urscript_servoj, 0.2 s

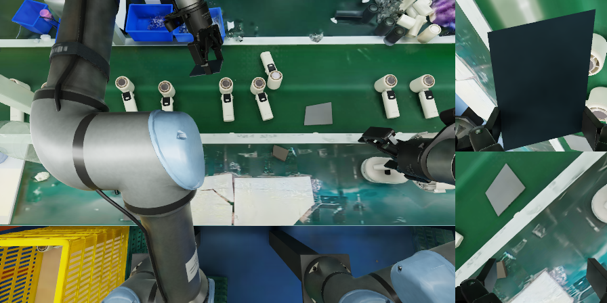R joints -73 -60 -132 -60 84 58, 380 -328 250, 33 -2 -94, -64 -74 -21, 87. L joints -89 -141 -39 -122 73 -64, 674 83 180, -51 -31 -81, 83 -41 -37, 76. Camera 263 38 739, 23 1 -97, 0 -100 -1
servoj([-1.2684, -1.0499, -2.2981, -1.0489, 1.4584, 1.0158]) # right
rq_move(1) # right
servoj([-1.5482, -2.4564, -0.6893, -2.1334, 1.2790, -1.1241]) # left
rq_move(35) # left

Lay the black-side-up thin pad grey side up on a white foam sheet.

servoj([-1.3133, -1.0349, -2.4200, -0.7306, 1.6710, 1.2667]) # right
rq_move(0) # right
servoj([-1.5486, -2.4738, -0.6496, -2.4063, 1.1715, -0.7394]) # left
rq_move(152) # left
